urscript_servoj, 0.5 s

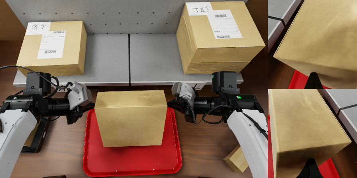R joints -4 77 59 -52 -53 -66, 279 -129 222, 24 79 -57, 95 -30 -1, 0. L joints 6 76 57 -52 52 67, 275 141 212, 26 -77 -58, -94 -33 1, 0. Camera 51 0 784, 46 -1 -89, 1 -100 1
servoj([-0.0644, 1.3442, 1.0329, -0.9071, -0.9170, -1.1526]) # right
rq_move(255) # right
servoj([0.1124, 1.3333, 0.9913, -0.9048, 0.9010, 1.1617]) # left
rq_move(255) # left

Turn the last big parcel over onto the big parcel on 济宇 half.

servoj([-0.0410, 1.2777, 0.9223, -0.8556, -0.9928, -1.1664]) # right
servoj([0.0699, 1.2643, 0.9082, -0.8520, 0.9840, 1.1462]) # left
